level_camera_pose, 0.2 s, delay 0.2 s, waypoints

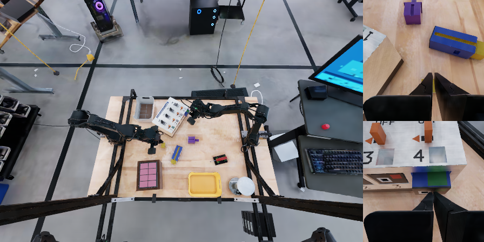R 68 981 491, -55 77 32, 51 0 86, 0. L -126 960 270, 66 75 -1, -2 0 -100, 0. Camera 1054, 0 91 40, 100 0 0
R517745373445577532551500586000 L469740317566575499498500400000

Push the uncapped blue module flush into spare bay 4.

R516745373445577532551500586000 L468740317567575498497501400000
